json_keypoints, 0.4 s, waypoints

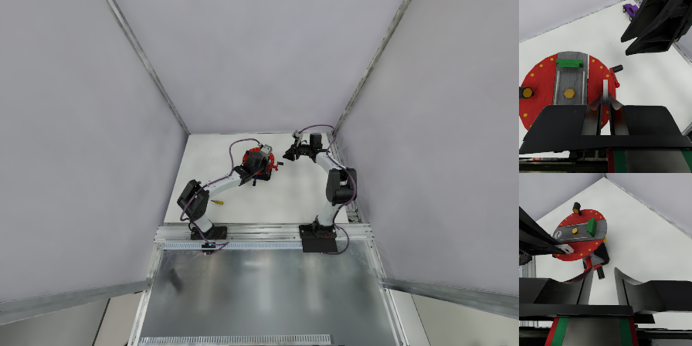R 431 -148 169, 38 86 -33, 84 -47 -26, 42. L 358 -34 170, 70 -55 -47, -57 -82 11, 8. Camera -146 2 970, 49 1 -87, -1 -100 -2
{"right": {"points": [385.7, -251.4, 209.3, 404.7, -133.2, 177.2, 457.1, -162.3, 161.2]}, "left": {"points": [274.6, 31.6, 226.0, 350.2, -45.3, 171.4, 366.0, -22.6, 168.4]}}

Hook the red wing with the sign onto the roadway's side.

{"right": {"points": [385.7, -251.3, 209.3, 404.8, -133.2, 177.3, 456.6, -161.8, 161.4]}, "left": {"points": [269.2, 18.7, 226.4, 351.3, -46.7, 167.5, 362.4, -30.0, 167.7]}}
